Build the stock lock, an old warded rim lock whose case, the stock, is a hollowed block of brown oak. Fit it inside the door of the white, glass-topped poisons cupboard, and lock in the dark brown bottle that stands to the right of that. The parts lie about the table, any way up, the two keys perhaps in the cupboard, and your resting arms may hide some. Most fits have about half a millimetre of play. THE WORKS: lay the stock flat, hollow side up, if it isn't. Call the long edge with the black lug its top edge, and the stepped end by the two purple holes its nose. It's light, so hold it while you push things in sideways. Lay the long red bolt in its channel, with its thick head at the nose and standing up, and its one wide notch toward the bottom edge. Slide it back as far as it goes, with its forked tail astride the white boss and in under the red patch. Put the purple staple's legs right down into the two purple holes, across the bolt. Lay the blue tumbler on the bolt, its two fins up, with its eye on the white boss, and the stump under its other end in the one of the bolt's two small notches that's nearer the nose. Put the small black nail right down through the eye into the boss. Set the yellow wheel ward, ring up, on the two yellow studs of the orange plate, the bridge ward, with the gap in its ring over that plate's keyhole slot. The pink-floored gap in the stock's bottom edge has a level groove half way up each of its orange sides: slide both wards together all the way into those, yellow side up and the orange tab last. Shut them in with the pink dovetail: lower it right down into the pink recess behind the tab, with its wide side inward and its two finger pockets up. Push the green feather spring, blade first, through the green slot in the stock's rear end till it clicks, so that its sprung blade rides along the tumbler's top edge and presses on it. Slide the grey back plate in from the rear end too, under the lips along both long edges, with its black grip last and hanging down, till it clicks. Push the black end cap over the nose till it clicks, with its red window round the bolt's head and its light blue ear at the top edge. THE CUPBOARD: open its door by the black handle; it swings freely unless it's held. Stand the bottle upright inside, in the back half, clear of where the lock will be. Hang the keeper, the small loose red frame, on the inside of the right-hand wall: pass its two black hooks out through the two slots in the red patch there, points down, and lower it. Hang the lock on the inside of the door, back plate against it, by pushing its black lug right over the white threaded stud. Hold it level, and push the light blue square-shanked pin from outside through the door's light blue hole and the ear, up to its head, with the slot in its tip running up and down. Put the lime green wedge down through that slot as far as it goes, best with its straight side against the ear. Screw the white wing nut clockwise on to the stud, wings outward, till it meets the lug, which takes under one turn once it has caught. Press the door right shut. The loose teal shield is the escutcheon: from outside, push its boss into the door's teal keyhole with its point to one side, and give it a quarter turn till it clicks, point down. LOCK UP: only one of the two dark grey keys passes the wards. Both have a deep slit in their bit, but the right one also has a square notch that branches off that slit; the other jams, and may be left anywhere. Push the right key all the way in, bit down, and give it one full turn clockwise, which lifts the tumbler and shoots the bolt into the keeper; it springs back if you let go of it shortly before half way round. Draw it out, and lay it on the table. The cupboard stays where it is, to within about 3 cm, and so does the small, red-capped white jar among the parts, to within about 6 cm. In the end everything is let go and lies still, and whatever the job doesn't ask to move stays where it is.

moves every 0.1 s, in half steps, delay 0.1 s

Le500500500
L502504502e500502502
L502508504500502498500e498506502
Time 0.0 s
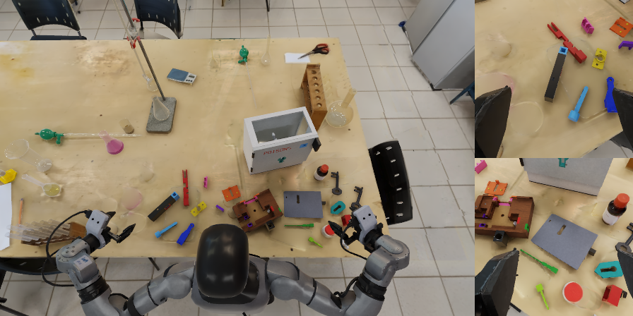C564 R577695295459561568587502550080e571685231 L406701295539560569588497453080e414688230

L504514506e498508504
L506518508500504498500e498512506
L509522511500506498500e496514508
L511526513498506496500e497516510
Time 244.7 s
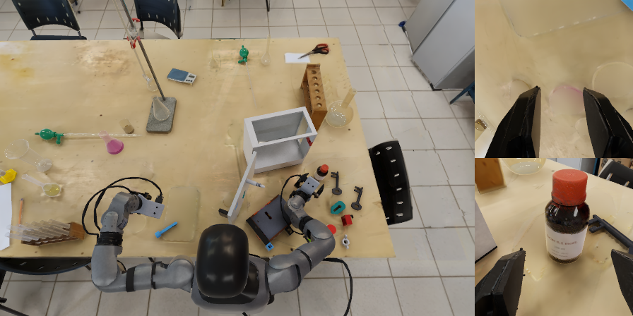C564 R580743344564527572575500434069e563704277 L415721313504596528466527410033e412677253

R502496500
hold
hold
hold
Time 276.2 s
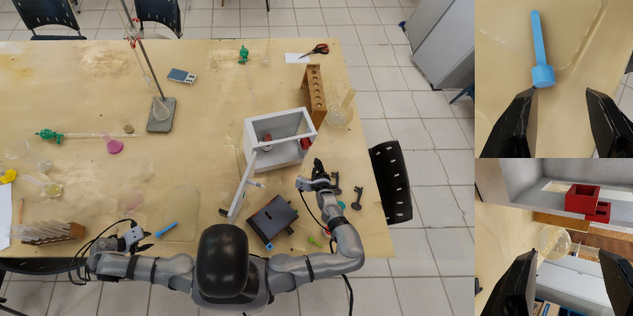C564 R572716347499538593493407537049e572676263 L415747285564571530547495412037e411683260

R511522387420490495500 L483500511514480501500
R513516385421492493500 L488504495502488502500
R517508381423492493500 L487502489498494504500
R519506379423492493500 L487504485494496504500
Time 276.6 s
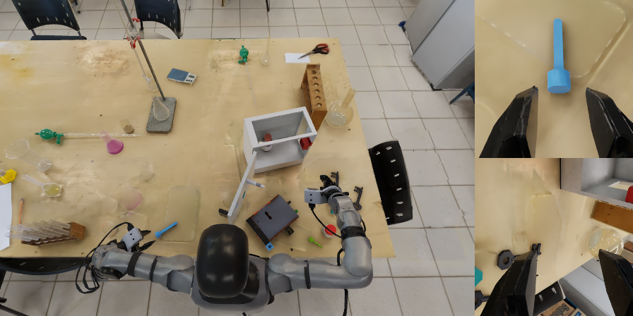C564 R576718328498576566487435575049e571666254 L414748288563565544556502417037e411688261

R525500386429494490500 L487504483494496504500e497494482
R524500394435496490500 L485504481492496504500e497492480
R514500435462498494500 L487502483494498504500
R508498467482500497500 L494496500
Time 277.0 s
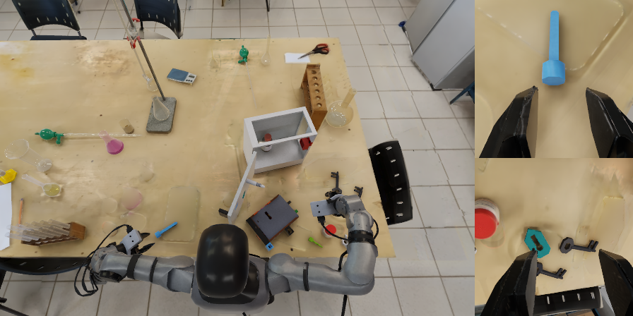C564 R579718310501595531481470593049e570664251 L414748286562566544557501418037e411688259

R505502488494502498500 L494500492
R506502492 L493502490
R506502492 L495502490
R504504494 L498502492
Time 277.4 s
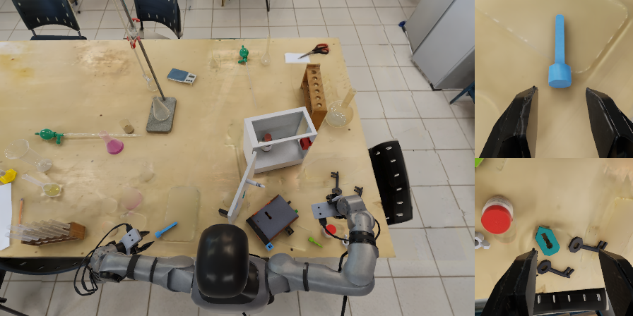C564 R580717308502596527480474594049e569663251 L413748287561565545558502418037e411688259

R502504496 L498502494
L498502496
hold
hold
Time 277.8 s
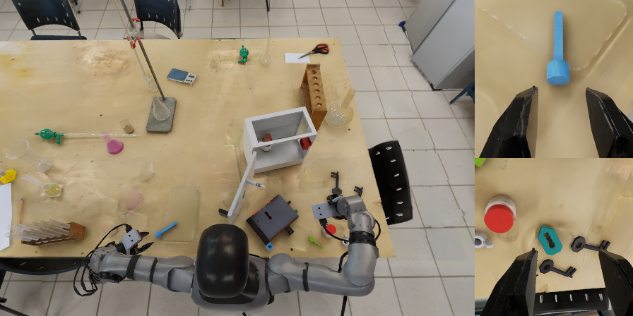C564 R580718307502596526481475595049e569663251 L413748286561566544558501418037e411688259

hold
L506510506498500500500
L513518511496502500500
L521526513
L527526516
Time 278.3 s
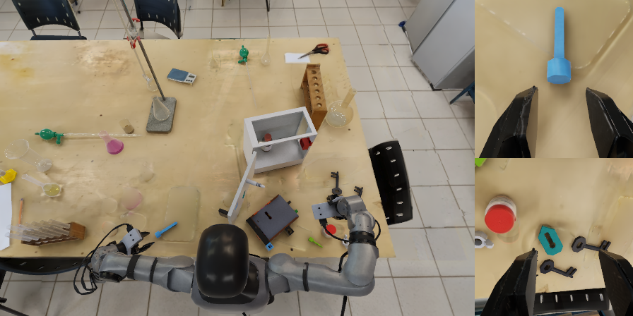C564 R580718307502596526481475595049e569663251 L413750287560567543558500418037e411688260

L525524515
L525520513
L519516511
L517510509
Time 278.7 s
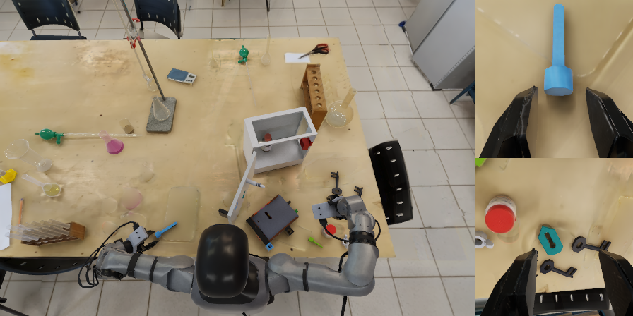C564 R580718307502596526481475595049e569663251 L417754289560568542558500418037e411689261

L512504507
L508500508
L508500506
L506500506
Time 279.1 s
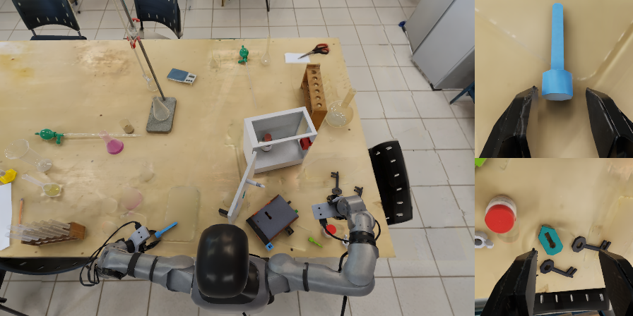C564 R580718307502596526481475595049e569663251 L417755289560568542557499418037e411690262

L506498506
L506498506
L504498504
hold
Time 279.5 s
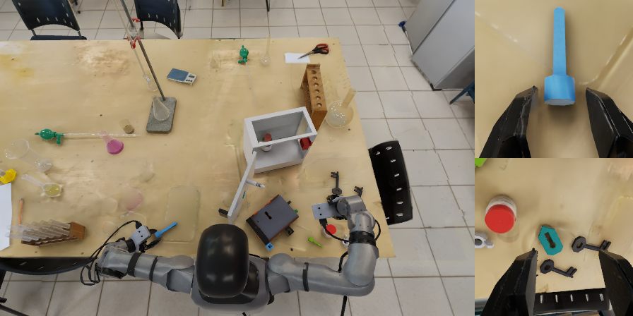C564 R580718307502596526481475595049e569663251 L418755290561567542557500418037e411690262

hold
hold
hold
L500500500500500500473
L500500500500500500473
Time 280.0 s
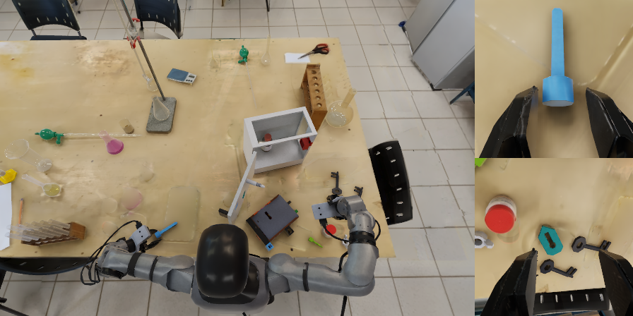C564 R580718307502596526481475595049e569663251 L418755290561567541557499418032e411690262

L500500500500500500484
L500500500500500500489
L500500500500500500489
L500500500500500500489
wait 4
L500494500
L500490500
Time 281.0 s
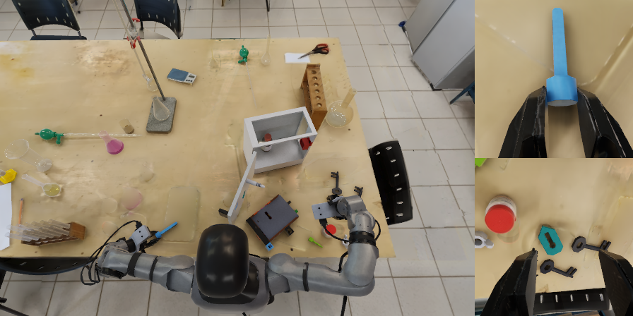C564 R580718307502596526481475595049e569663251 L418755290561567541557499418022e411689262

L502470500
L502456500502500500490
L531444514522514501490
L564446530540530502490
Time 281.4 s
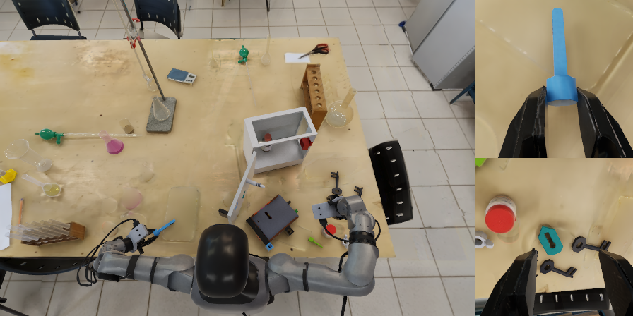C564 R580718307502596526481475595049e569663251 L418749291560567544557503418022e411684260

L585440543556542503490
L589434545560544504490
L589434541562542504490
L587434543564542504490
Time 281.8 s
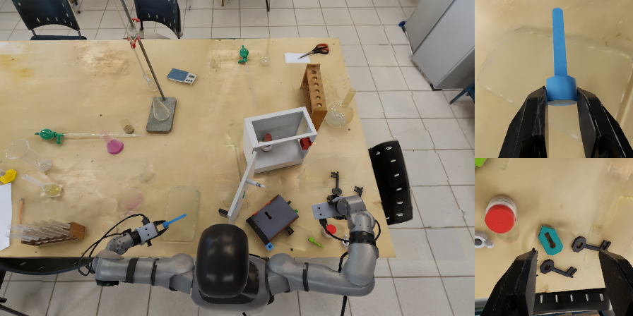C564 R580718307502596526481475595049e569663251 L431738298568554549538531413022e412680258

L584434539564542502490
L583432539564540502490
L582434537566538502490
L580436537568538502490
